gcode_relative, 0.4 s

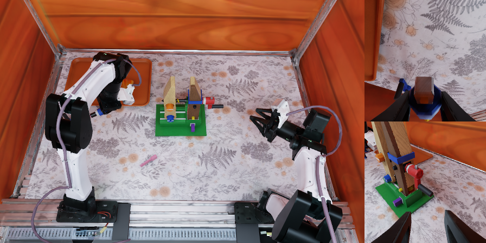R 288 -264 212, 64 73 -24, 75 -66 -2, 35. L 356 278 119, -7 37 -93, -91 -41 -9, 27. Camera -146 5 957, 48 -2 -88, 0 -100 3

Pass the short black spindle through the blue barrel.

T1 G91 G1 X0.0 Y0.0 Z0.0 A0.0 B0.0 C0.0 S36.3
T2 G91 G1 X2.2 Y-0.8 Z-3.8 A-7.3 B0.1 C14.6 S0.0
